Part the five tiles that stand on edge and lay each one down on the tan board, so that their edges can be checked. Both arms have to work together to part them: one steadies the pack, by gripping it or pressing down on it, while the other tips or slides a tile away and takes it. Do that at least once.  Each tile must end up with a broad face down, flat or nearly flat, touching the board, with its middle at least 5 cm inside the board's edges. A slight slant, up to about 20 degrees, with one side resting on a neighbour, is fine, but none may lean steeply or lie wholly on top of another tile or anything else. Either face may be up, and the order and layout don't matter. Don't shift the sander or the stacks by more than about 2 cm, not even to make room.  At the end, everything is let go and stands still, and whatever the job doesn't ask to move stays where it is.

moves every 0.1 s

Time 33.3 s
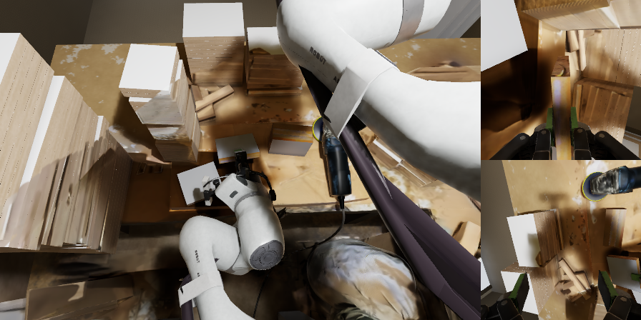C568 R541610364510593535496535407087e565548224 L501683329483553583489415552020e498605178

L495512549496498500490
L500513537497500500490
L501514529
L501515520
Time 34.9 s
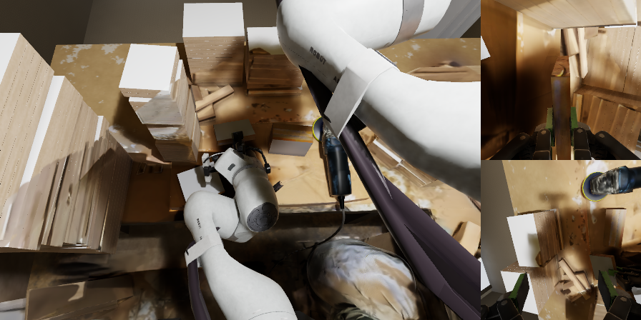C568 R541610364510593535496535407087e565548224 L498690347482555581488417554020e499610197

L501499498
hold
hold
hold
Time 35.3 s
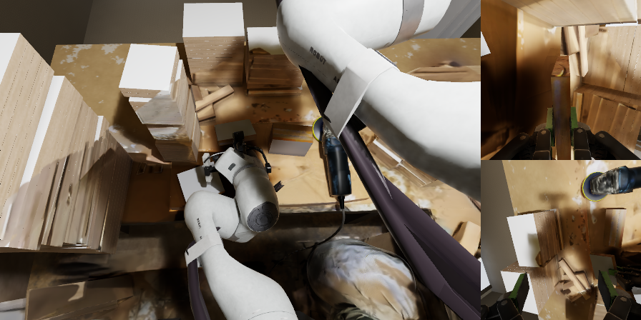C568 R541610364510593535496535407087e565548224 L499689347482556581488417554020e499609197

L498500499
L498501499
L498501499
L498501499
L498500499
L498500499
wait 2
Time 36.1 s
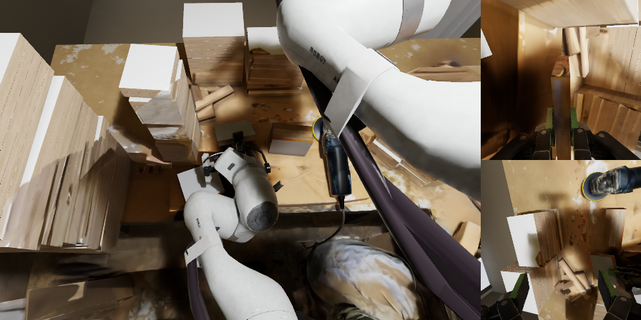C568 R541610364510593535496535407087e565548224 L499690347482556581488417555020e499609197

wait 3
L500504498
L499509496
L499512494500500501514
L500513494
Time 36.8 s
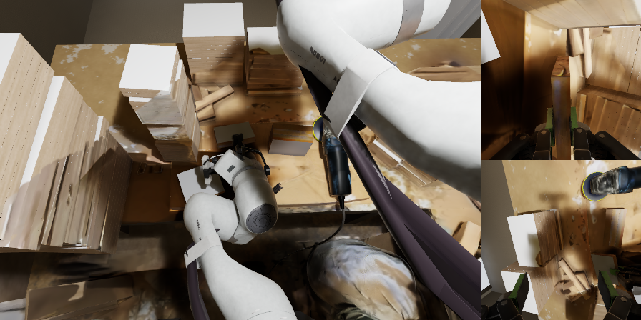C568 R541610364510593535496535407087e565548224 L498692345482557580488418556023e499609197

L500514496501499500512
L500514499501499500505
L499516500502499500504
L498518501502499500505
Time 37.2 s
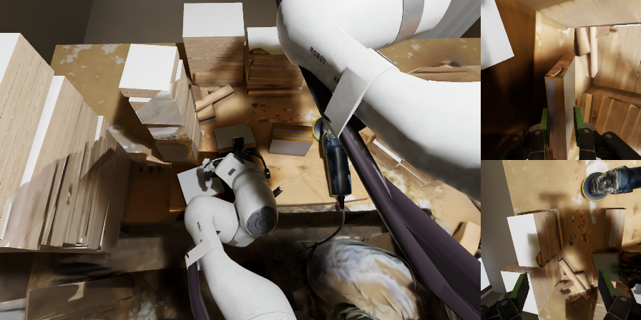C568 R541610364510593535496535407087e565548224 L499695344483558580489419557034e499610196

L499515498
L500512494503498499500
L502508485503498499500
L504504475503498499500
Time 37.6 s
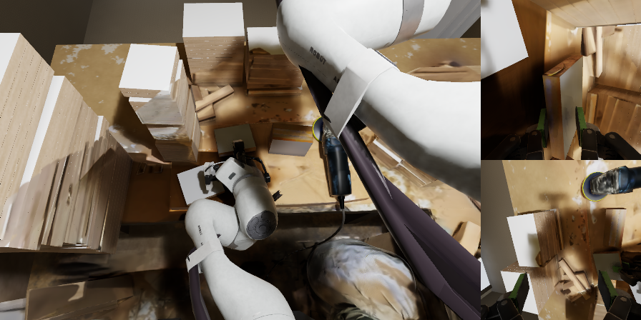C568 R541610364510593535496535407087e565548224 L500697341483558580489419557037e500611195

L505498469503498499500
L504492468503498499500
L509484473503498500500
L514479479
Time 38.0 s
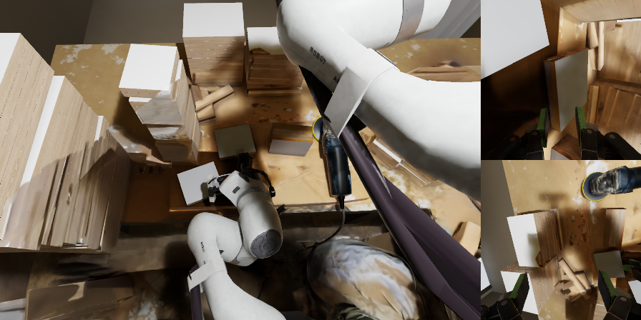C568 R541610364510593535496535407087e565548224 L503695333484557581490418556037e500611186

L532472482501501499500
L548467484502504499500
L561466490501508499500e497504475
L570467495500510500500
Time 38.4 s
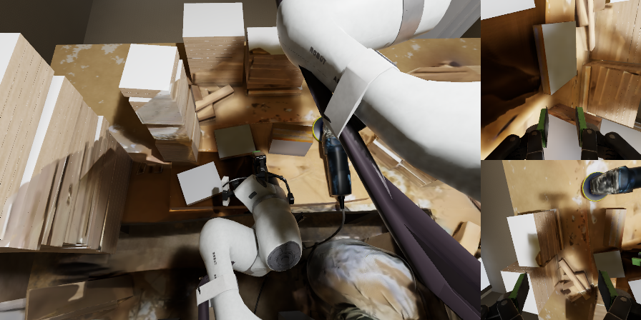C568 R541610364510593535496535407087e565548224 L517685328490556582493417555037e498609177

L567474506500512501494
L562481516499513501494
L548491524499512501494
L539497529498510501500
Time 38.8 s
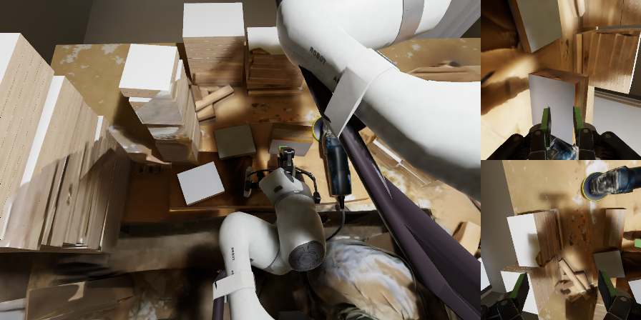C568 R541610364510593535496535407087e565548224 L532678329499555584500416555031e498608178

L531503530498508500500
L526507527498506500500
L522510521498504500500
L518513515498503500500
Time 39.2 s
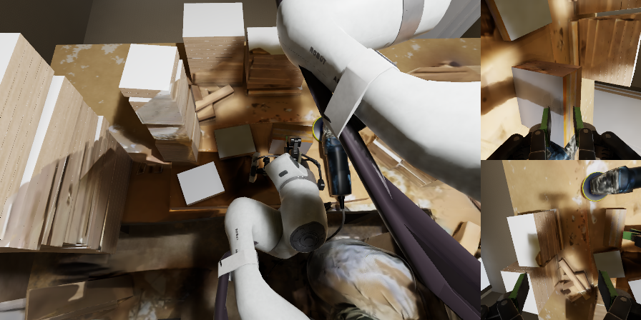C568 R541610364510593535496535407087e565548224 L538678338504555583503417555031e499607188

L515512509
L511510505
L509507504
L508506504
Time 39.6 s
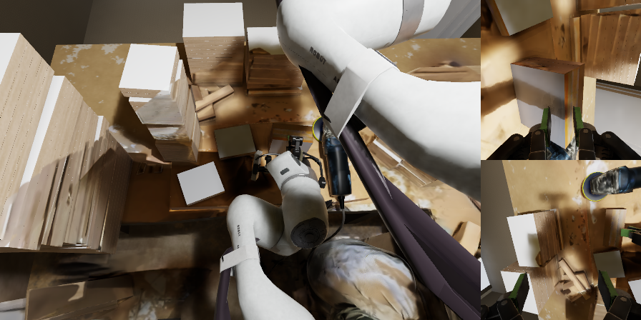C568 R541610364510593535496535407087e565548224 L539680339505556583503417556031e499607190

L507506504
L507506504
L506505504
L504504504
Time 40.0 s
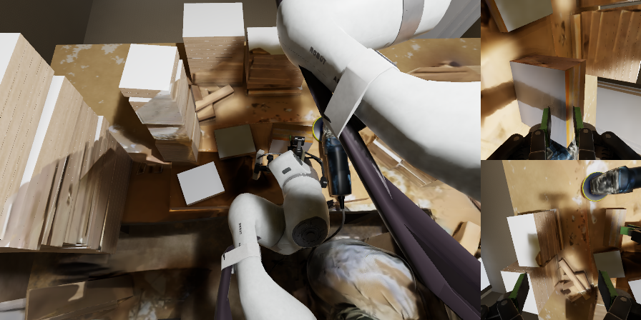C568 R541610364510593535496535407087e565548224 L541680339506556582504417556031e499607191

L502503503
L501502501
hold
hold
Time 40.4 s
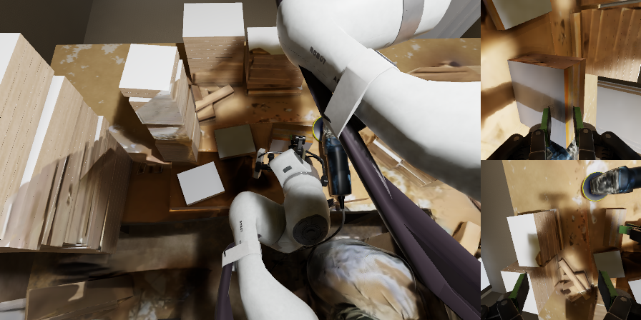C568 R541610364510593535496535407087e565548224 L542681340506557582505418556031e499608192

hold
hold
hold
hold
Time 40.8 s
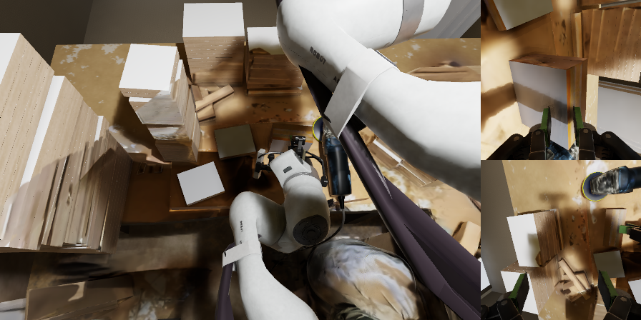C568 R541610364510593535496535407087e565548224 L542682340506557582505418556031e499608192

L499498499
L499498499
L499498500
L499498499
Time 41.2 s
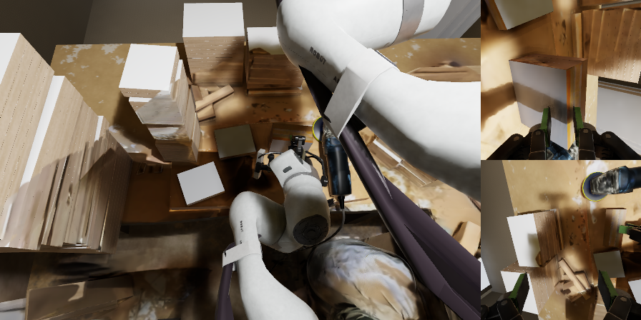C568 R541610364510593535496535407087e565548224 L541681340506557582504418557031e499608192

hold
hold
hold
L498501500
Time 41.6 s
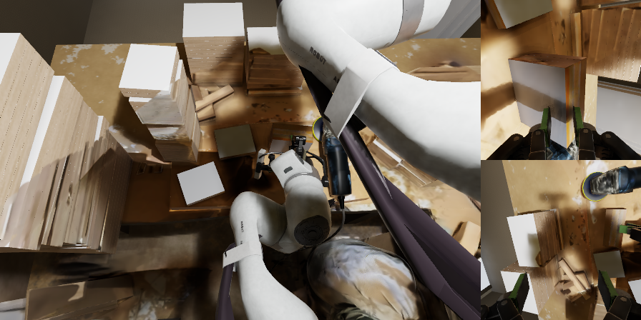C568 R541610364510593535496535407087e565548224 L542681340505556582504417556031e499608191

L498501500
L498500500
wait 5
L499504501
L500507503
L500510503
L501512503
L502513503
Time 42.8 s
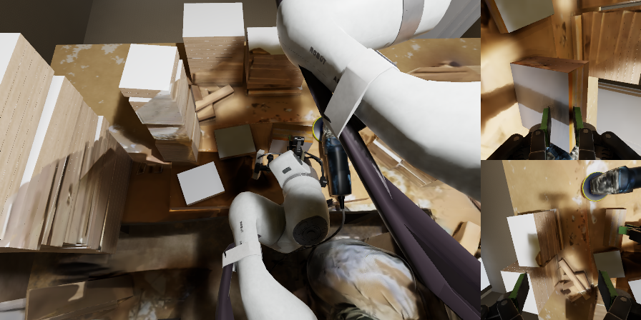C568 R541610364510593535496535407087e565548224 L541682340505556583505417556031e499609191

L503514503
L503513501
L503514499
L502513493
L502513487
L501512481
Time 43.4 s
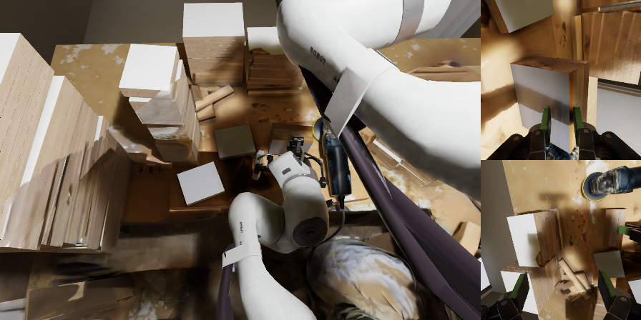C568 R541610364510593535496535407087e565548224 L541682340505556583504417555031e500610191

L500512476
L500511474
L500510473
L500510476
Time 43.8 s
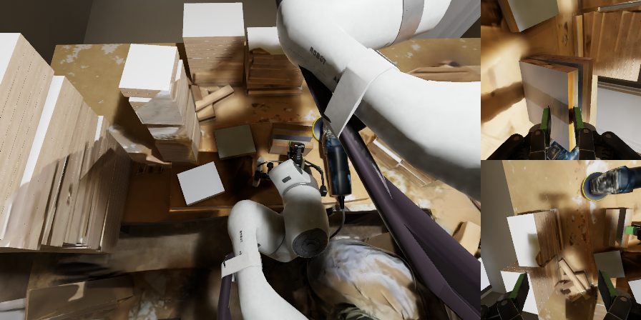C568 R541610364510593535496535407087e565548224 L541682335505555584505416555031e499610187

L499509479
L500506486498501499535
L500504492498501499535
L500504498498501499531
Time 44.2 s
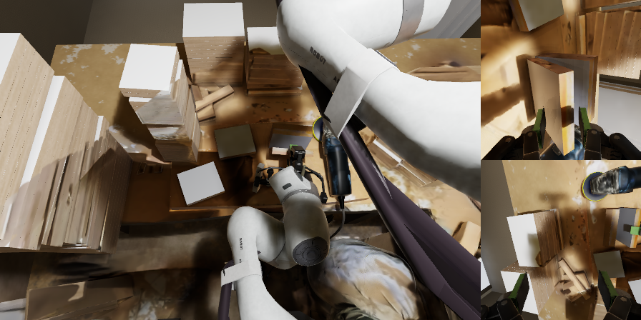C568 R541610364510593535496535407087e565548224 L541683332505555584505416555051e499610184

L501505502498501498518
L501512499498501498491
L501518496498501498485
L501522490498501498472
